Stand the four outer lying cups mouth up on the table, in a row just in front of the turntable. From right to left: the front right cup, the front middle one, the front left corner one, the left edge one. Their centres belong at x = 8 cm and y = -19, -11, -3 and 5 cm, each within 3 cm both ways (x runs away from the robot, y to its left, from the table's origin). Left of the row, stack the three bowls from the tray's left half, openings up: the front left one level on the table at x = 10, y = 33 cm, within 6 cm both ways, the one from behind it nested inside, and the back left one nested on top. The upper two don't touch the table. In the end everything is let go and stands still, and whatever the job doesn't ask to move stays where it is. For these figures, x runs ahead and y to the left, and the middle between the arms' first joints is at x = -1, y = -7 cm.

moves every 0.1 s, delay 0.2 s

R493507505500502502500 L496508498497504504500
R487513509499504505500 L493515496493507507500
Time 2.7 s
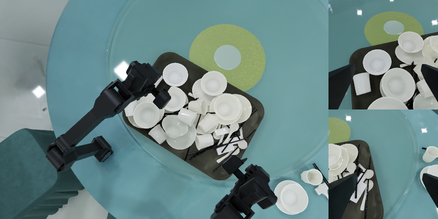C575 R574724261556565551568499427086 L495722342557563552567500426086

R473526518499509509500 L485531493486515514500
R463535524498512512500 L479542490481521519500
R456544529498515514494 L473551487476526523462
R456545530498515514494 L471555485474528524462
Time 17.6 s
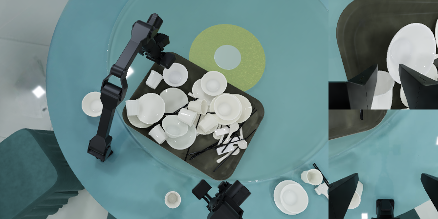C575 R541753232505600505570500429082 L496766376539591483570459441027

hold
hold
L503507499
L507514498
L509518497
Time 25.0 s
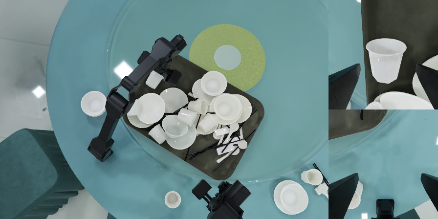C575 R541753232505600505570500429082 L488766363482598503585517450072

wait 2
L497510499497500502500
L494520499495499504500
L493524498494499505500
L494524498494499505500
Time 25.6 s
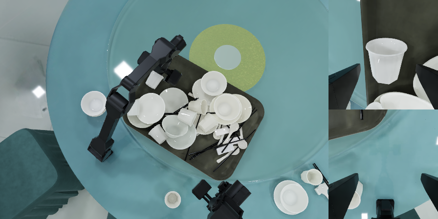C575 R541753232505600505570500429082 L487769363480598500585517450072

L496518498496499504500
L496514498497499502500
L498507499499500501473
L499502500500500501473
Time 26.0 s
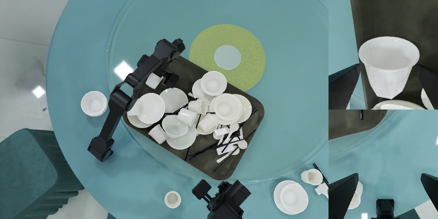C575 R541753232505600505570500429082 L486777362475597494584519450072

L500499501500500500487
L501500500500500500492
L500500500500500500492
L500500500500500500492
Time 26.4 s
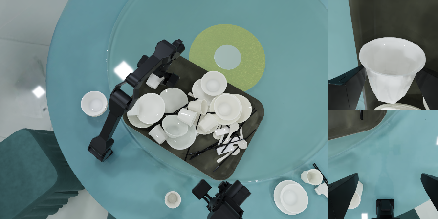C575 R541753232505600505570500429082 L485778363475597494584519450055

L499494498
L497487497501500499490
L494477493505498498490
L493471488507497498490
L489467472512491499490
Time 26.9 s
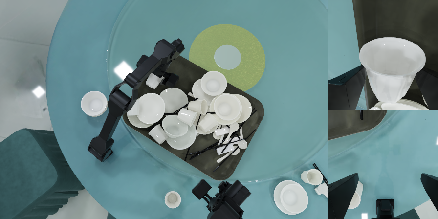C575 R541753232505600505570500429082 L484774362475597495585519450055

L486465459516486500490
L486475447517483501490
L487484440517482502490
L488496436516483502490
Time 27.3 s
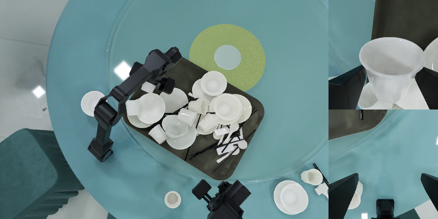C575 R541753232505600505570500429082 L480761349476597509591526466055

L488502435515484501490
L488507436515484500490
L488510436516485499490
L487514440517486497490
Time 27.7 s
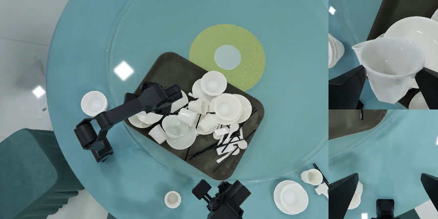C575 R541753232505600505570500429082 L474759323470592524595532494055

L487517443518487497490
L487520450520489497490
L488522454522490498490
L486524461526492497490
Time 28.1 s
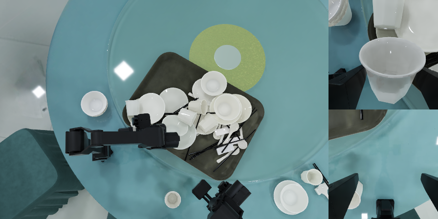C575 R541753232505600505570500429082 L468766296467584543594525523055

L484525465530494496490
L484522475532497495490
L486519481531499494490
L491515491522499499490
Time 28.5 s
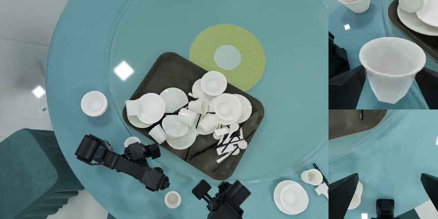C575 R541753232505600505570500429082 L462775284466567566592510537055

L496512497513498502490
L499506500505499503490
hold
hold
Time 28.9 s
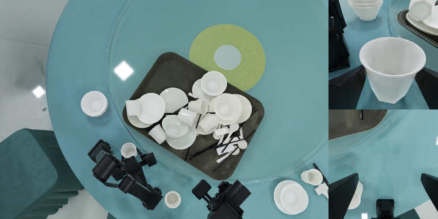C575 R541753232505600505570500429082 L458780281466547581592499539055

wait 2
L501502500
L501504500
L501504500
L501504500501499500490
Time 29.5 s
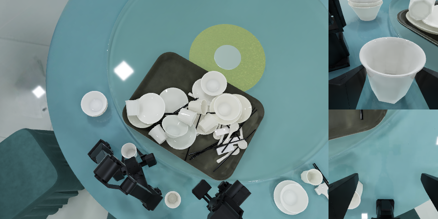C575 R541753232505600505570500429082 L458781281466547582592499539055

L500502500501499500529
L500500500500500500529
L500499500500500500520
hold
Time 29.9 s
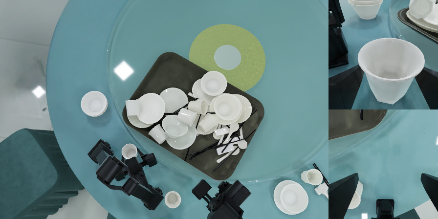C575 R541753232505600505570500429082 L459782281465546582592498540084

L503495495496502497500
L505490490492504494500
L507483484485509492500
L507479480480513491500
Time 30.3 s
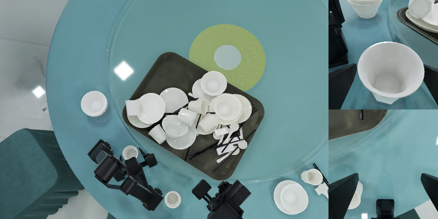C575 R541753232505600505570500429082 L460780279470551580593496537082

L505475476473526495500
L501471474468536500500
L502475485473542506500
L505481496480542508500
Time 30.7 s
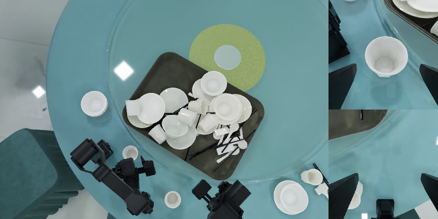C575 R541753232505600505570500429082 L462772271493575566599498513082

L510489509489539508500
L513493515494538507500
L512496519497536506500
L511496519498535505500
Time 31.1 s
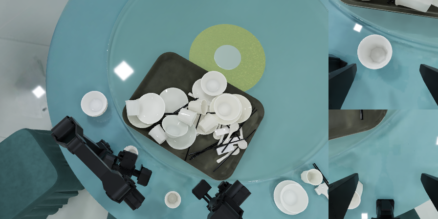C575 R541753232505600505570500429082 L465764271515590541587507451082

L510497520500533504494
L510498520501532503494
L508499520503531502500
L508500519503530502500
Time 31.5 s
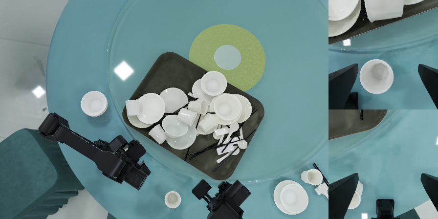C575 R541753232505600505570500429082 L469763278525592530559510420076

L508500519504530501500
L507500520505529501500
L507501519505530500500
L507501520506530500500
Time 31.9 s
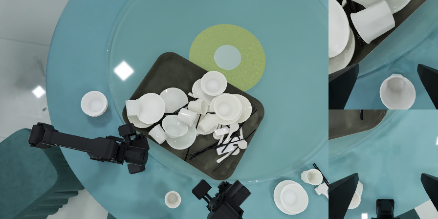C575 R541753232505600505570500429082 L472763286535591521521515403076

L507501520506531499500
L507501520507531498500
L506502520507531498500
L506503519507533497500
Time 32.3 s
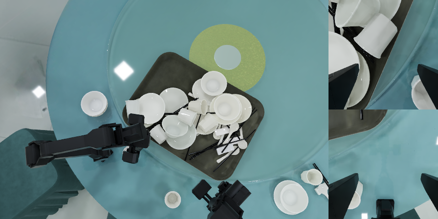C575 R541753232505600505570500429082 L476763294543590512480522405076

L505503519507532496500
L504503517506531496500
L502502512504523496500
L501501508503516497500
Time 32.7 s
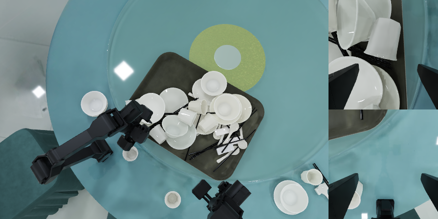C575 R541753232505600505570500429082 L478764302550587499443532425076

L500501503502508499500
hold
hold
hold
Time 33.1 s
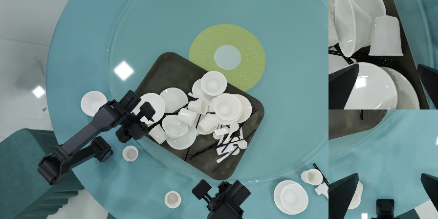C575 R541753232505600505570500429082 L479765305552585492430537439076

hold
L505506501500500498500
L509513501501500497500
L512518500501500497500
L512519499500500498500
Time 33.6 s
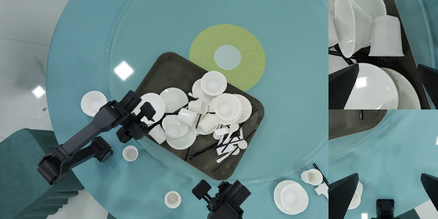C575 R541753232505600505570500429082 L480766305553584493431538439076

L510515499
L508512499
L506508499
L504507499
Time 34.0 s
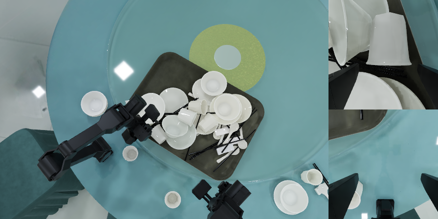C575 R541753232505600505570500429082 L484773304555583493432540439076

L503505499
L502504499
L500502500500500499469
L500501500499500499469
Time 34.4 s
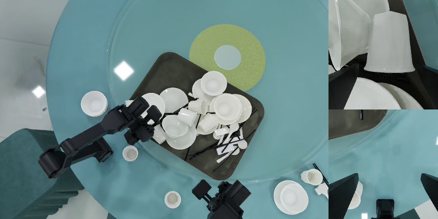C575 R541753232505600505570500429082 L486775304555583493432540439076

L500500500500500500483
L500500500500500500486
L500501500500500500486
L499501499500500500486
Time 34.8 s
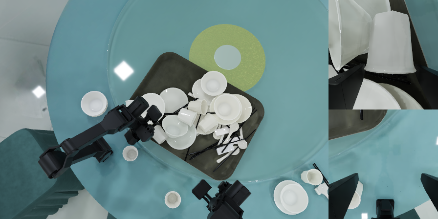C575 R541753232505600505570500429082 L486775304556582493432541439060

L498496495
L498491491
L498485485504504499490
L498481480508508498490
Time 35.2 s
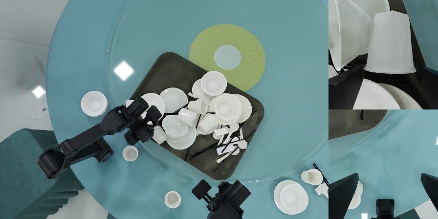C575 R541753232505600505570500429082 L486774303556582493432541439060

L499479476519517496490
L500479474527524493490
L504483471532529492490
L508487469534532491490
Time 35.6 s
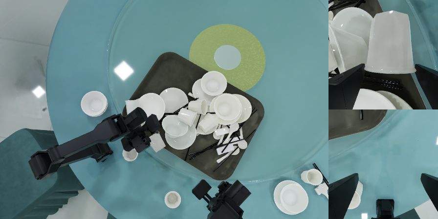C575 R541753232505600505570500429082 L485767293559580499424555466060

L512491467535534491490
L514494467534534491490
L514498467534534491490
L514500468534533489490
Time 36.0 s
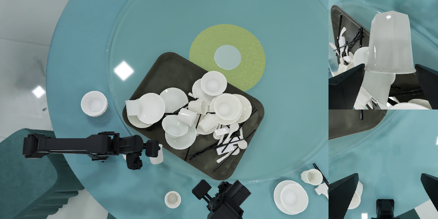C575 R541753232505600505570500429082 L487764281569573503429566523060

L513502467534533487490
L512505466534532486490
L511509464534532485490
L511510464533532484490
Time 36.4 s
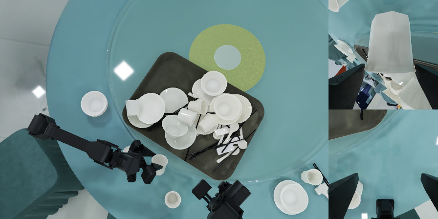C575 R541753232505600505570500429082 L493766265582558497471546584060

L508512468530529486490
L505513472528525487490
L503512483517515491490
L501511493507506495490
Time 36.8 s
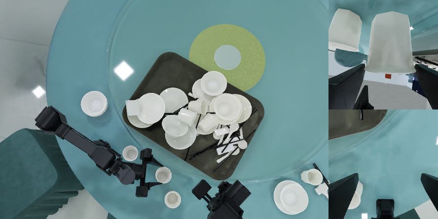C575 R541753232505600505570500429082 L495772252588545482516507598060

L501505499
hold
L501498500
L501498500
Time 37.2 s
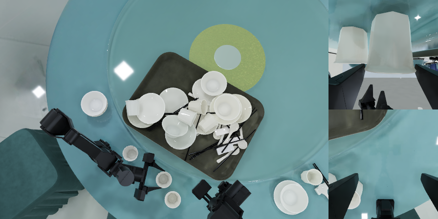C575 R541753232505600505570500429082 L495775250588542480522500597060

hold
L501498500
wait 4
L500502500
L500503500
L500504500
L500504500
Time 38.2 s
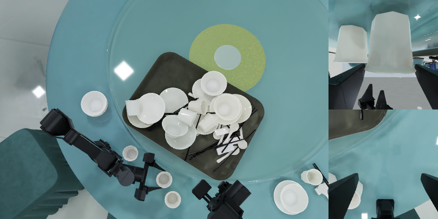C575 R541753232505600505570500429082 L495774250589541480522500598060

L500502500500500500523
L500501500500500500523
L500500500500500500518
hold
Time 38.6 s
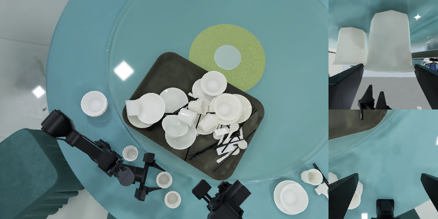C575 R541753232505600505570500429082 L496775250589541480522501598084

L497497501
L494494501
L489490502500501501500
L485485505498500502500
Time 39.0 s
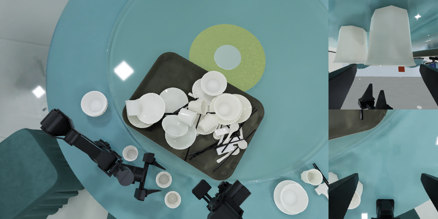C575 R541753232505600505570500429082 L495774251589541480522500598082

L487483514488491506500
L491483522480483510500
L494484533469471512500
L494484539463463514500
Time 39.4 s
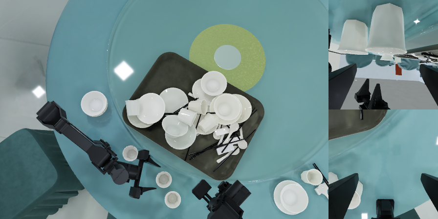C575 R541753232505600505570500429082 L490768254588544482515511598082

L493486543461458513500
L492487543463456511500
L490490542466454508500
L488491542468452507500
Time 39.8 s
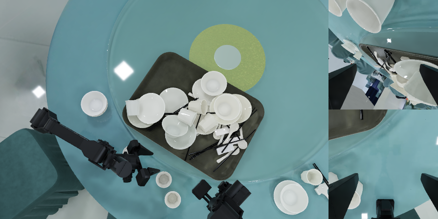C575 R541753232505600505570500429082 L488762270582557503460554574082

L485493541469451505500
L483493541470450504500
L482494539472448504500
L480495538473448503500
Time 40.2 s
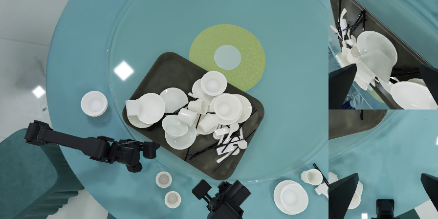C575 R541753232505600505570500429082 L484758287565571526425566504082

L479496536474448503500
L479497536474447503500
L479498534475447502500
L479499534475447502500
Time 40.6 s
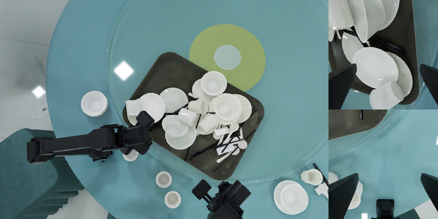C575 R541753232505600505570500429082 L476756303537587534447550431082

L479501532475447502500
L480501531475447502500
L481503529475447501500
L482504529474447501500
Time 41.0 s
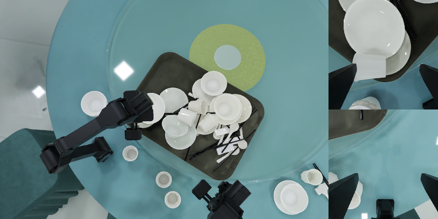C575 R541753232505600505570500429082 L468756317511597519513518402082

L485507526474447500500
L487509524473448500500
L492512520473451499500
L495514517474452498500
